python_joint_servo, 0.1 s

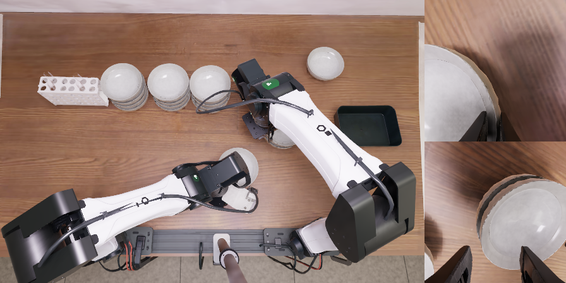R joints 25 98 75 -66 17 -1, 302 -158 122, 15 -26 -95, 44 -85 30, 37. L joints -61 92 46 -20 5 54, 148 -59 49, 11 -41 -91, -88 38 -28, 10. Camera 59 -4 785, 28 -1 -96, 1 -100 1
right.servo_j([0.442, 1.703, 1.303, -1.146, 0.305, -0.022])
right.gripper.move(0.037)
left.servo_j([-1.071, 1.598, 0.810, -0.355, 0.087, 0.944])
left.gripper.move(0.010)

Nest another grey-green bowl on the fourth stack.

right.servo_j([0.324, 1.685, 1.387, -1.193, 0.293, -0.276])
right.gripper.move(0.038)
left.servo_j([-1.072, 1.515, 0.924, -0.547, 0.092, 0.942])
left.gripper.move(0.000)
